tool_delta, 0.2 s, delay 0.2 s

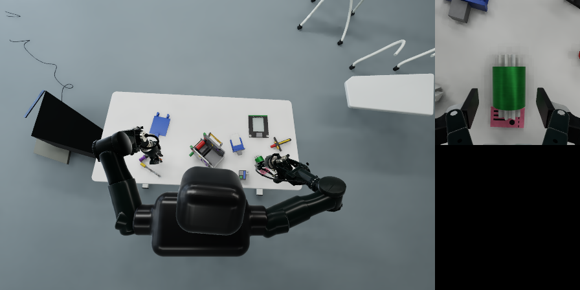R 271 1214 305, -17 94 29, 87 0 50, 68. L -310 1199 315, 19 97 -13, 3 13 99, 33. Camera 1283, 1 95 31, 100 -1 0

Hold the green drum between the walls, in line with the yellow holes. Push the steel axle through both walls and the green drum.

L566490500499505533501
